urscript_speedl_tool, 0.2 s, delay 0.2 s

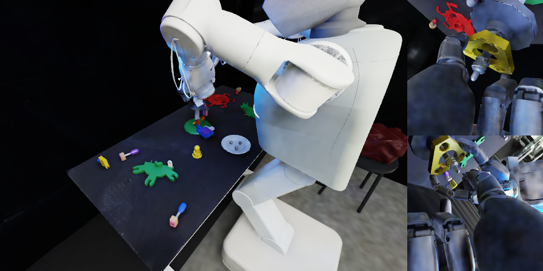R -3 350 934, -15 81 -57, 94 -6 -34, 42, tips -51 -68 202, -48 -121 203, -26 -75 100, -5 -78 93, 13 -85 83. L -41 433 868, 22 86 46, -90 0 43, 72, tips -53 57 199, -55 143 199, -25 77 99, -4 79 94, 15 84 84. Camera 622, 0 62 79, 100 0 0

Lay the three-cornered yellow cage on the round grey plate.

speedl(in_tool([0.000, 0.000, 0.000, 0.00, 0.00, 0.00]), a=5) # right
rq_move(137) # right
set_thumb([0.000, 0.000, 0.000]) # right
set_index([0.000, 0.000, 0.000]) # right
set_middle([0.000, 0.000, 0.000]) # right
set_ring([0.000, 0.000, 0.000]) # right
set_little([0.000, 0.000, 0.000]) # right
speedl(in_tool([0.010, 0.000, 0.015, 0.00, 0.00, 0.00]), a=5) # left
rq_move(178) # left
set_thumb([0.000, 0.000, 0.000]) # left
set_index([0.000, 0.000, 0.000]) # left
set_middle([0.000, 0.000, 0.000]) # left
set_ring([0.000, 0.000, 0.000]) # left
set_little([0.000, 0.000, 0.000]) # left
